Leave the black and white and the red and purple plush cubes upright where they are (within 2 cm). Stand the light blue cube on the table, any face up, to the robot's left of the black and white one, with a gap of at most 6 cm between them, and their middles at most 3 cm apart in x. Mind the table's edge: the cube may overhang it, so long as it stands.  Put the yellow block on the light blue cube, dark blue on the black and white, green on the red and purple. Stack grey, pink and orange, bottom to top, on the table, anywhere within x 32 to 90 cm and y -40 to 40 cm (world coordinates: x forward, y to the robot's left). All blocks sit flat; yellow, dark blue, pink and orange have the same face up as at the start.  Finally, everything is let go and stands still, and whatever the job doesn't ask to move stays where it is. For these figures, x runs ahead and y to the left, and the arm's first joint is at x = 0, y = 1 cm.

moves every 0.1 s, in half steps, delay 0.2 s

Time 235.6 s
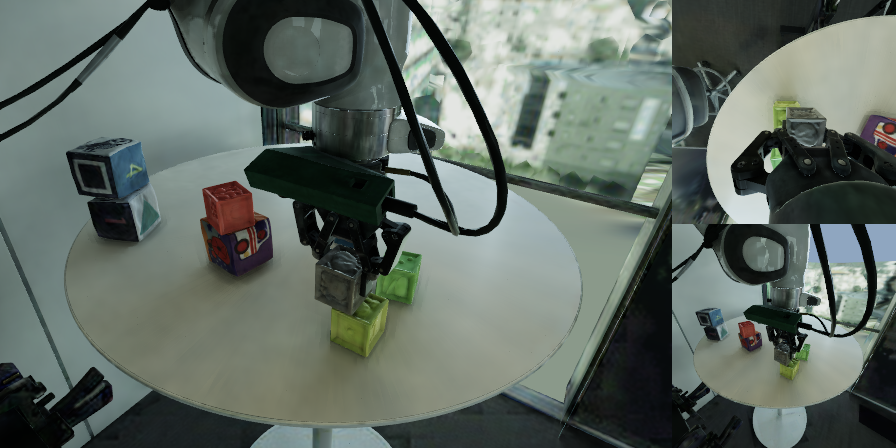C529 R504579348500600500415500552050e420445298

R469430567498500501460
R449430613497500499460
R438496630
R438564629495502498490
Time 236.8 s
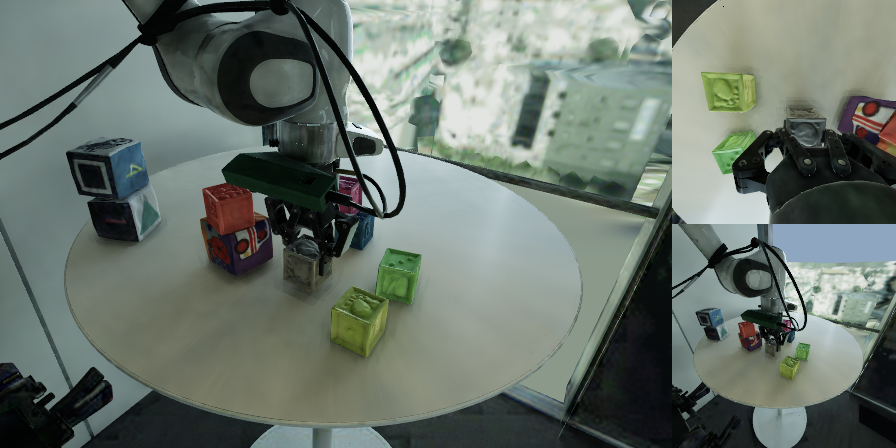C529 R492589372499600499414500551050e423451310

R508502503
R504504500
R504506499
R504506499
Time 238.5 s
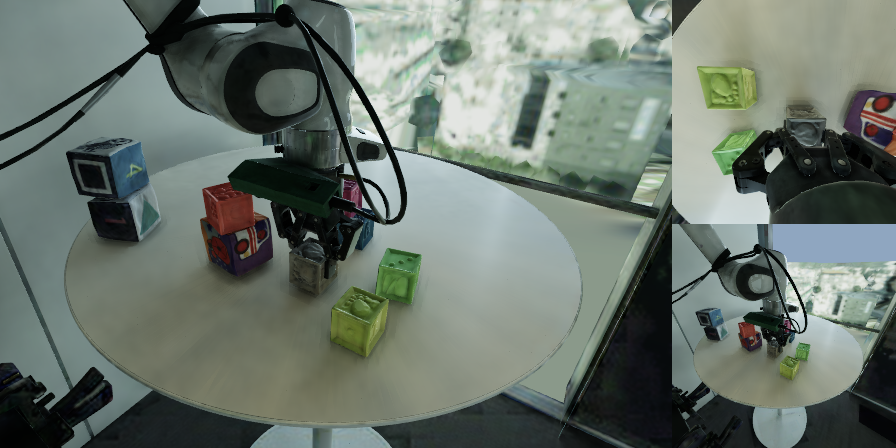C529 R494593372500600499415501552050e424453312

R497504503
R496504501
R496504501
R496504501
R496502501
R496502501
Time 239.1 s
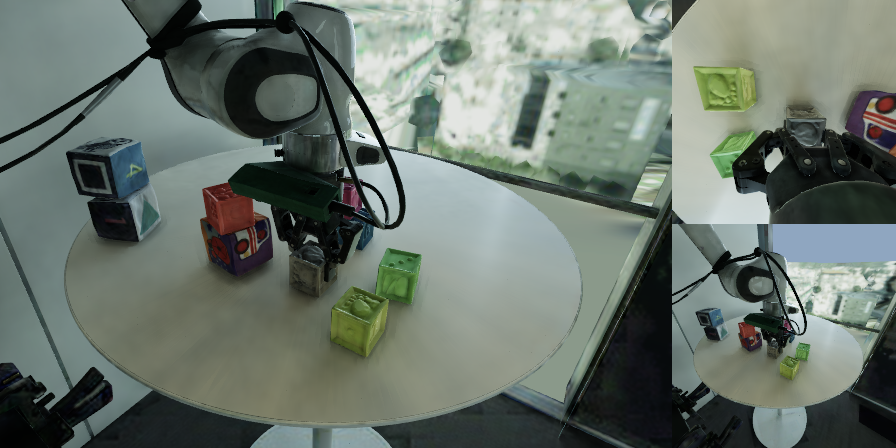C529 R494593372500600499415500552050e425453312

R496502501
R496502501
R496502501
R496502501500500500528
R496502501500500500528
R496502501500500500528
R498500501500500500520
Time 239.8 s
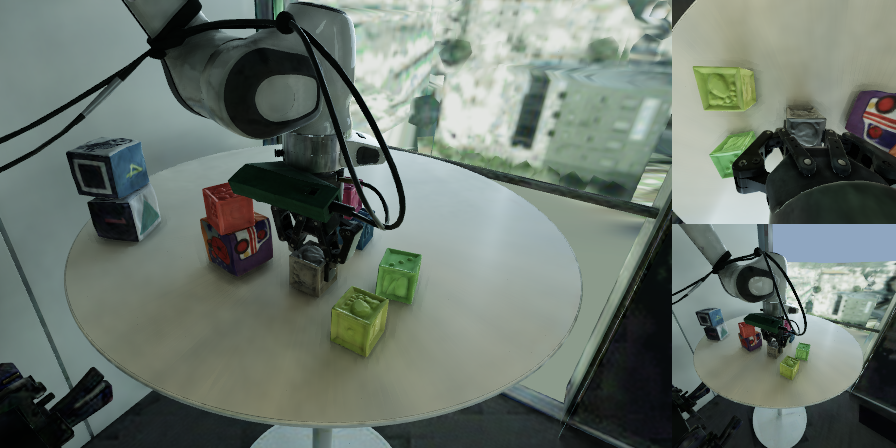C529 R493593372500600500415500552057e425453313

R504470500499500498511
R507440501
R512410514
R512388523498498501500
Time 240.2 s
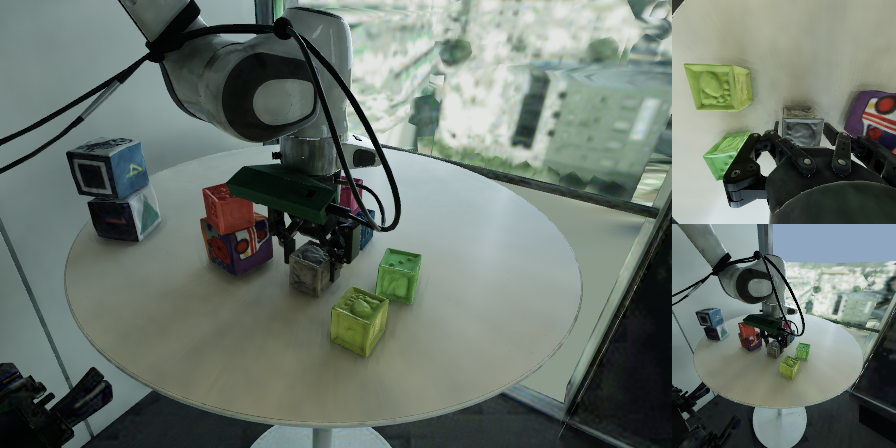C529 R493593374500600500414500552078e424453313

R517382536
R521386546496496500500
R527402556494494500500
R530418563493494499500
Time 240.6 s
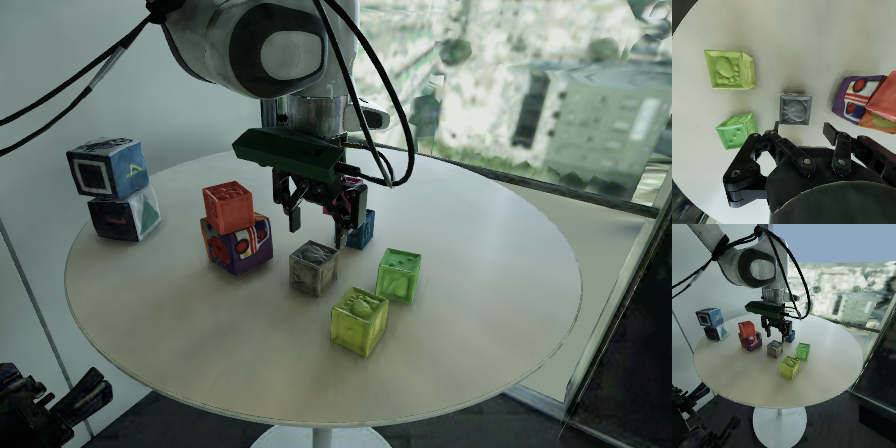C529 R495579381500600503413499550078e422451311

R535432570491494499500
R542444578491494499500
R547458585491494499500
R553468589490494497500
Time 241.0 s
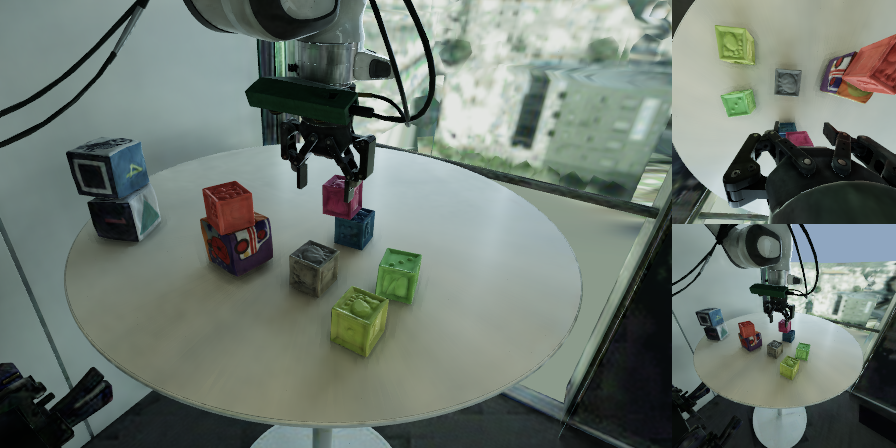C529 R497567393500600504411498546078e422452313

R548500578488496498500
R546526566488496498500
R536530537488500498500
R529520514490502497500
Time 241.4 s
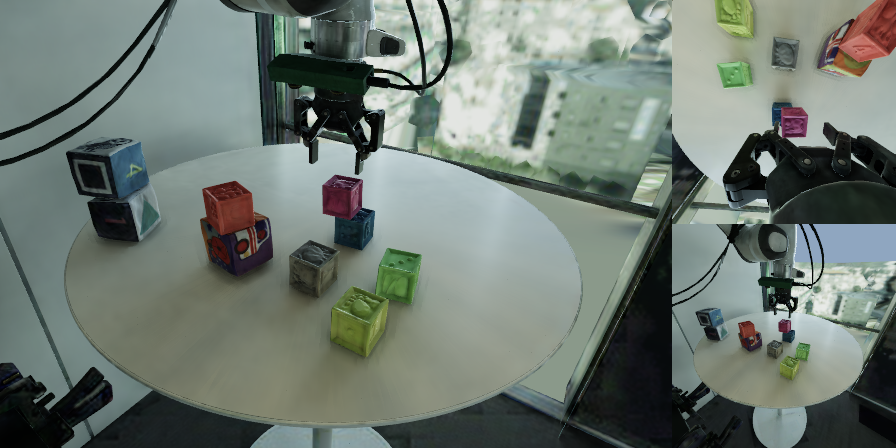C529 R502566407500600504409498542078e426459320

R523502497491502499500
R518488491493504499500
R516482487493504499500
R513482484493504499500
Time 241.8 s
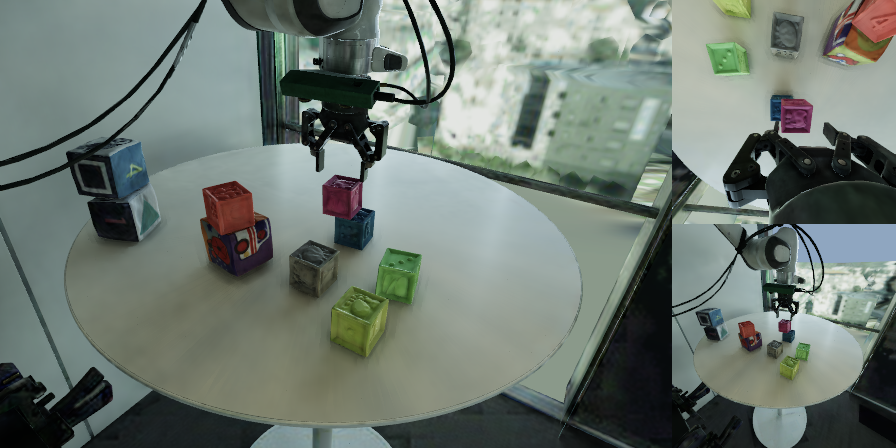C529 R504570410500600503409499542078e429463324

R513486484493502499500
R510492487
R505498491
R500502496
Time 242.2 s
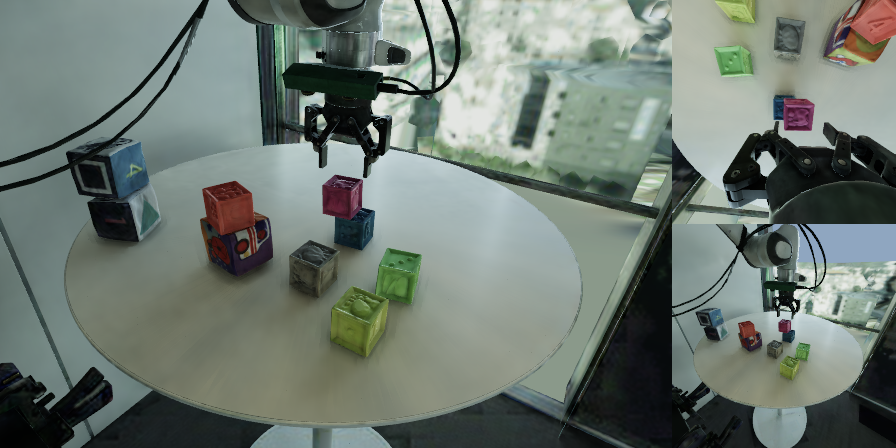C529 R505567409500600500409500542078e429463324

R497504499
R496504501
R496504501
R496502501
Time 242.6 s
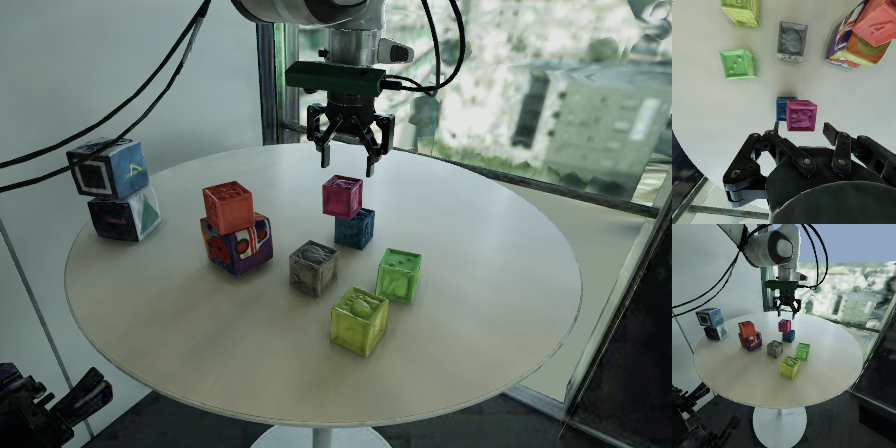C529 R506567408501600499410501543078e429463323

hold
hold
hold
hold
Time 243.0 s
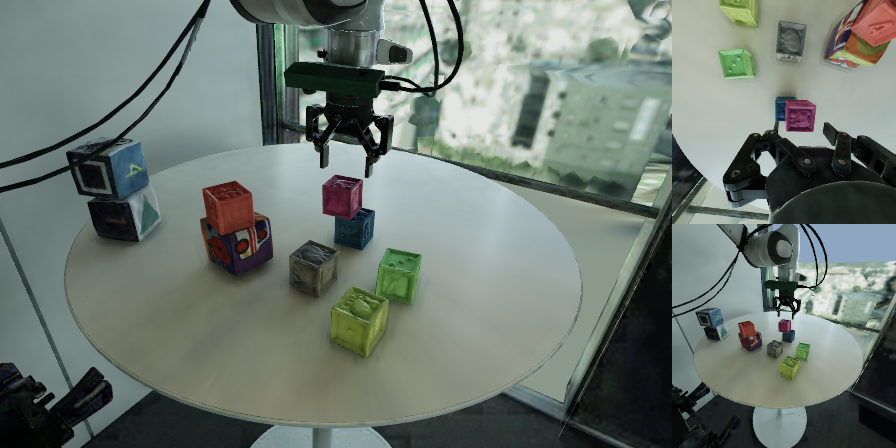C529 R505568408500600499410501543078e429464324

R499526498
R499550498
R497570497
R497580497
R499558498
R500532500
R501510502
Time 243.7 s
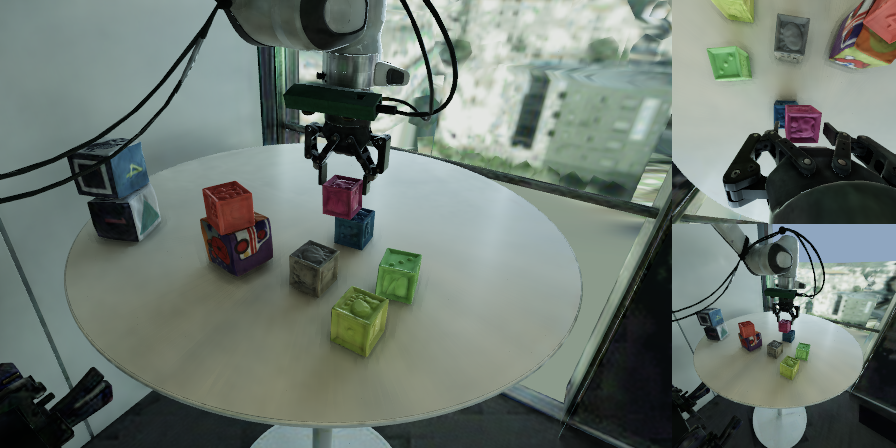C529 R504578407499600498410500543078e431466325

R501498504
R501496504
hold
R497498497
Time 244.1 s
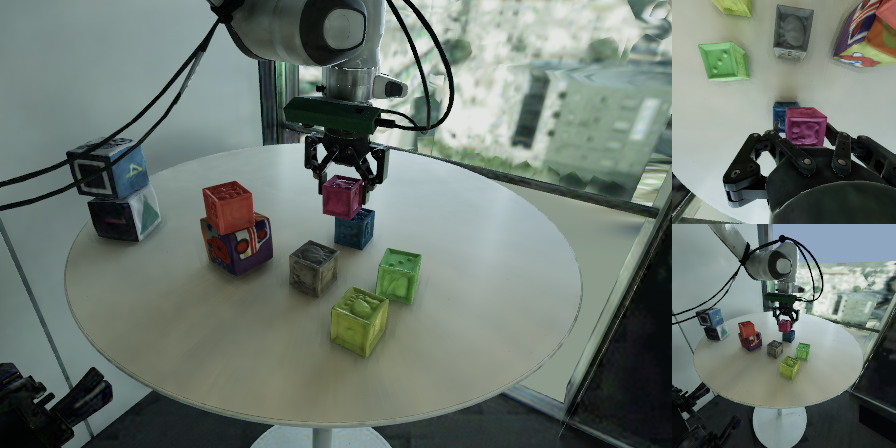C529 R505580408500600499410501543078e431467326

R494498496
R494496496
R495494498
R497496499
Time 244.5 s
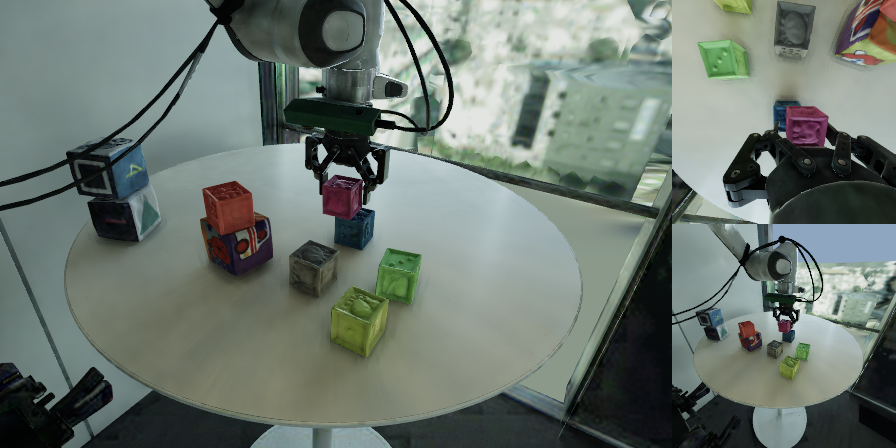C529 R505580408501600499410501543078e431467326

hold
hold
hold
hold
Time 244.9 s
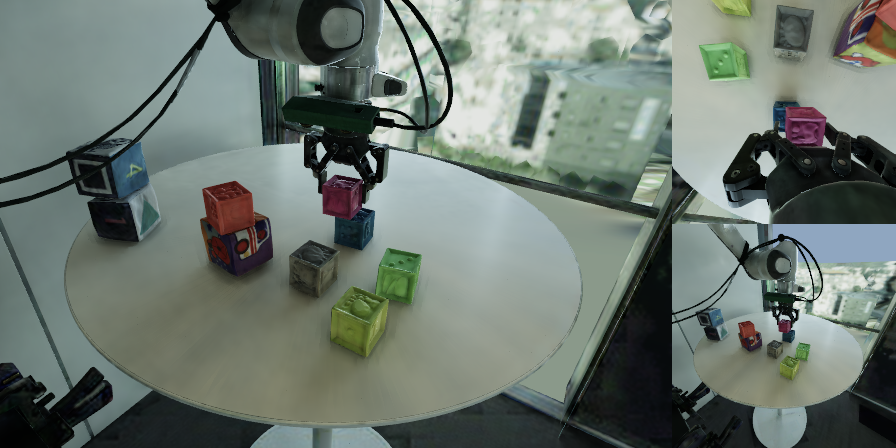C529 R505579407501600499410501543078e431466325

hold
R501500502500500500460
R501500502500500500460
R501500502500500500460
R501500502500500500460
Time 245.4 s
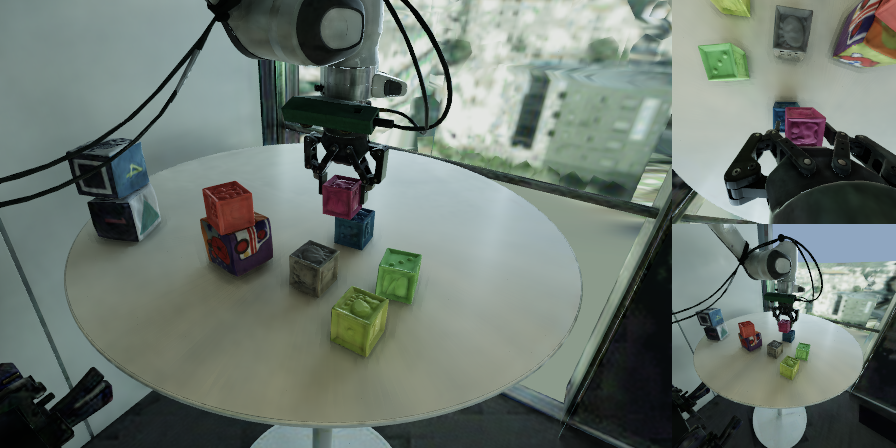C529 R504579407501600500410501543064e431466325

R499472492500500500460
R494446481500502500460
R477428427500506500460
R458418375498512501460
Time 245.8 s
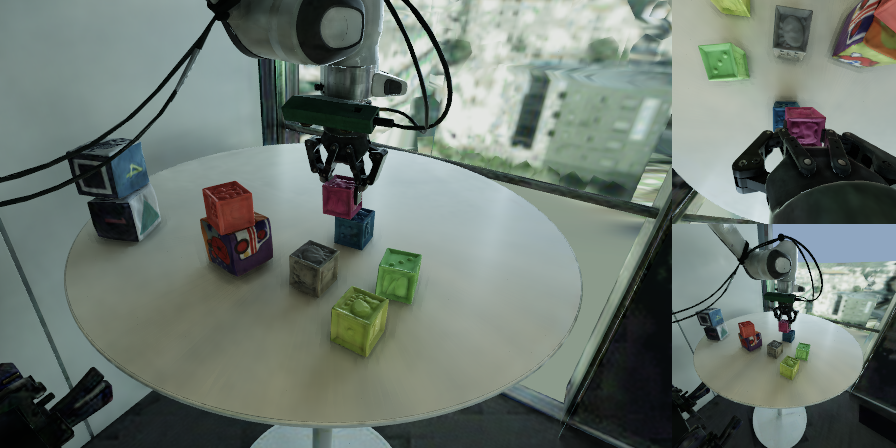C529 R505578407501600500410501543050e429464323

R441440326496516501490
R429466298498518501490
R433512324500516500490
R442548357499512498490
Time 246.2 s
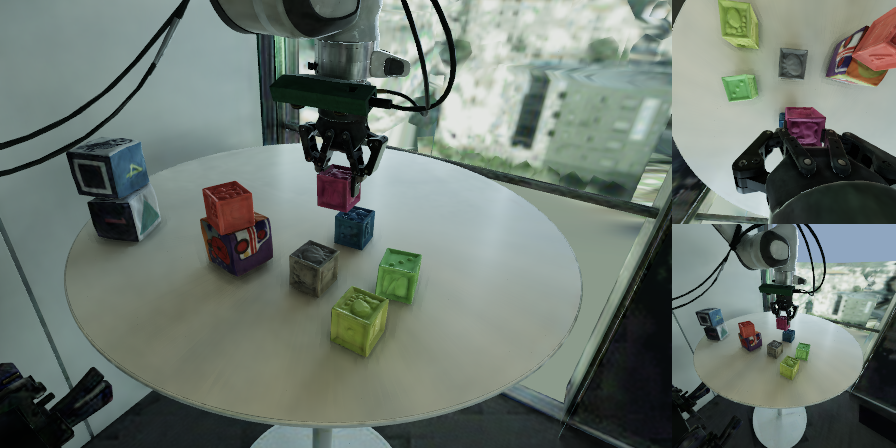C529 R501569390500600500412500548050e424455314

R460546412499506498490
R478530455
R493508483
R504494494
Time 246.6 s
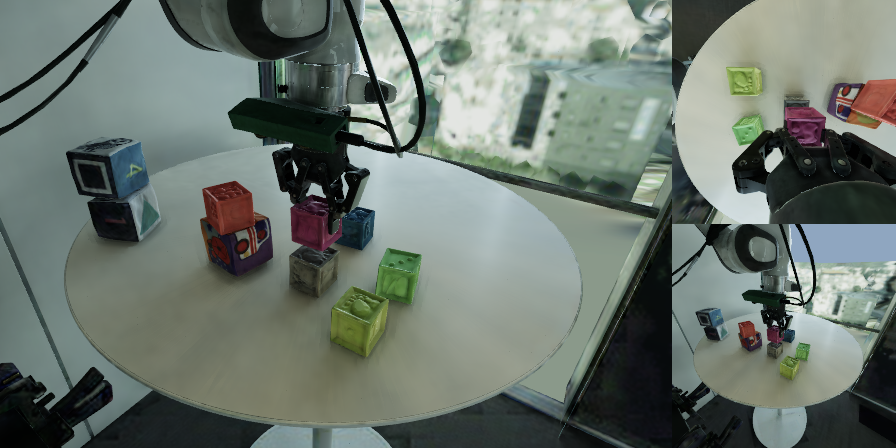C529 R493576373499600500415499553050e419447305

R506488498
R506490498
R505494496
R502500495
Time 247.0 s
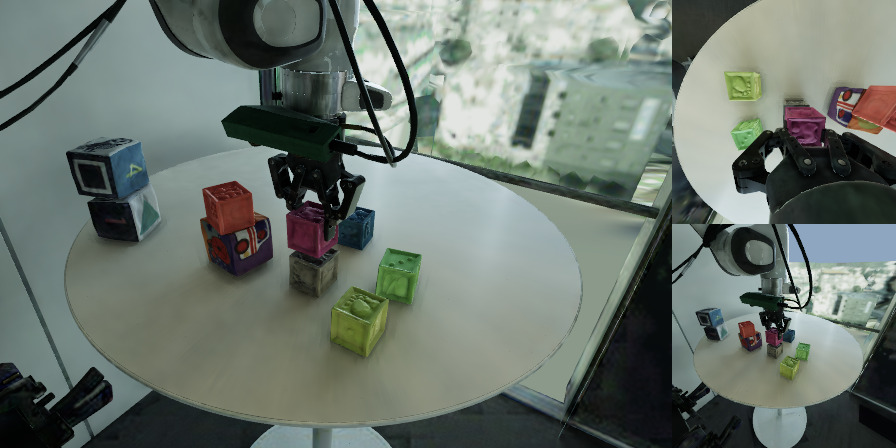C529 R493575373499600501415499553050e419447305

R500504496
R499504498
hold
hold
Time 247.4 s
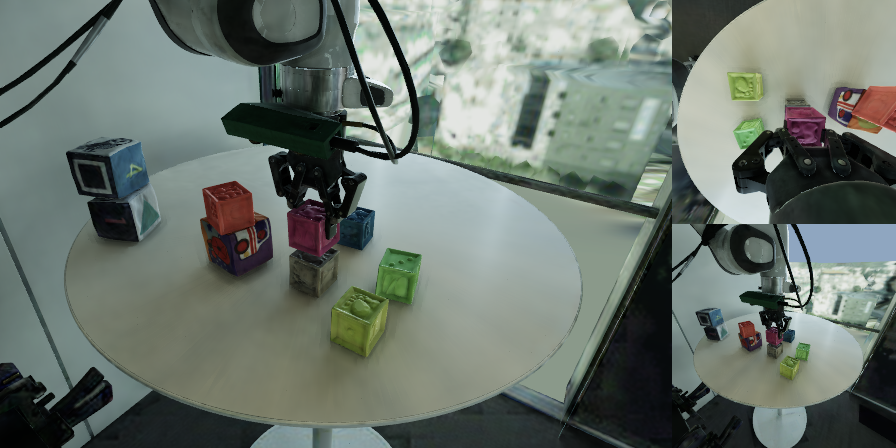C529 R493575372500600500415500552050e418447304

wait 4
R499518498
R498536494
R498534494
R499528496
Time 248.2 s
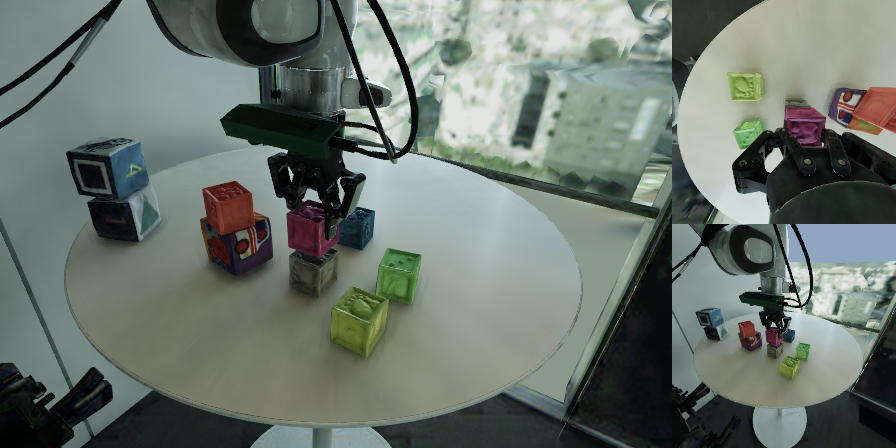C529 R493576372500600500415500552050e419447305

R502518499
R503508503
R503506503
R503504503
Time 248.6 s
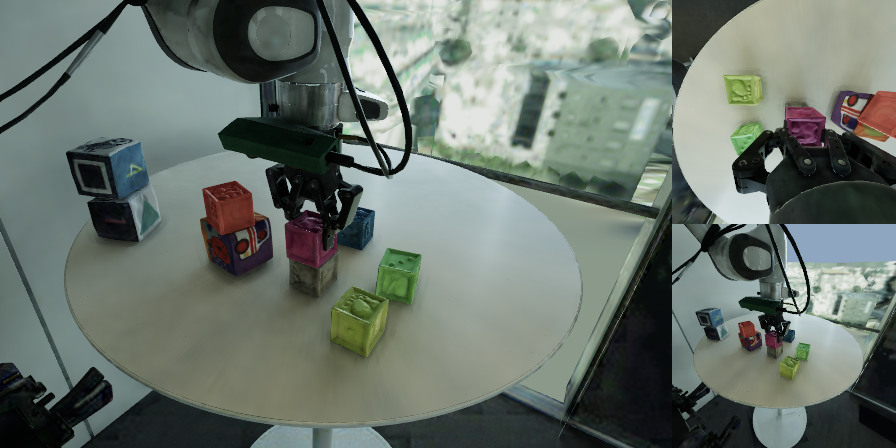C529 R493579371501600500415501552050e419447305

R501504504
R501504504
R501502504
hold
hold
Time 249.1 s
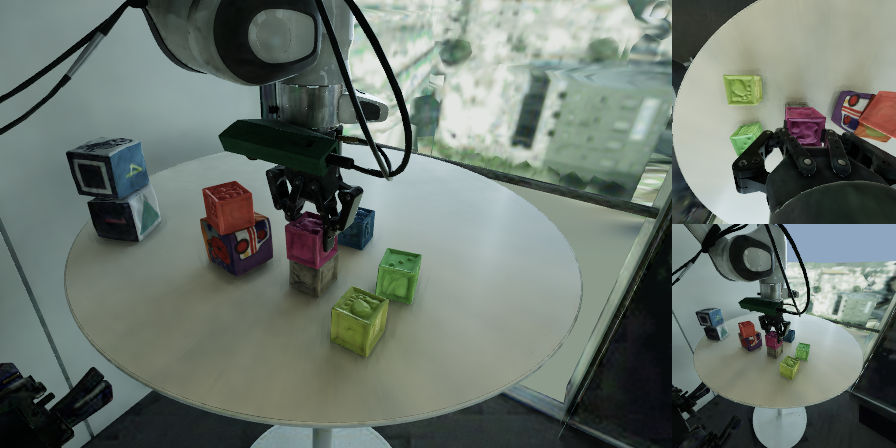C529 R493579371501600500415501552050e419448305

hold
hold
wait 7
R499500498500500500528
R499500498500500500528
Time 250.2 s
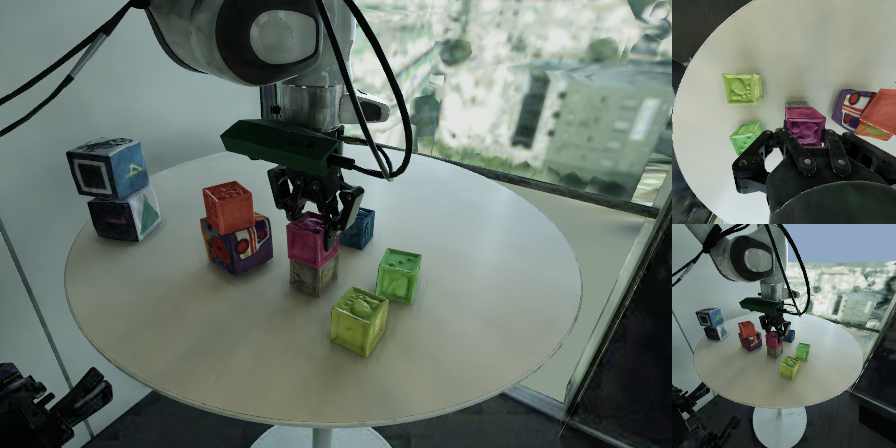C529 R493579372500600500415500553050e420448306

R499500498500500500528
R499498498500500500520
R497466499500500500511
R496434501
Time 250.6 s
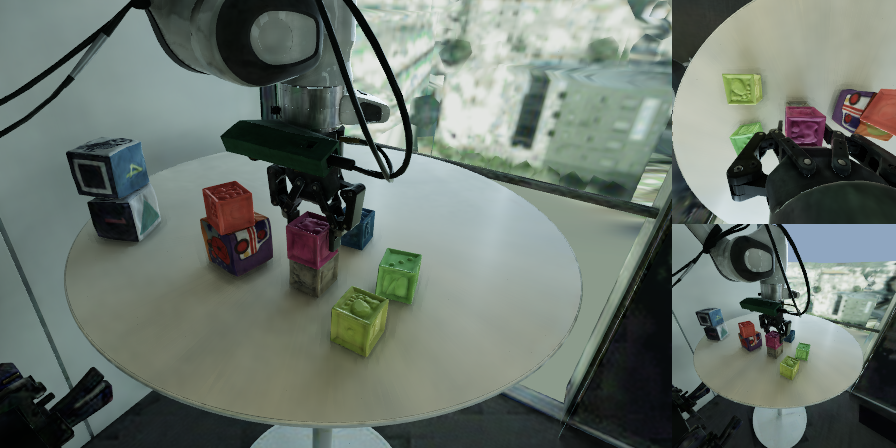C529 R493579372500600500415500553076e419448305

R478384505498506501500
R461342505498510501500
R418342516497524499500
R382358524497536497500
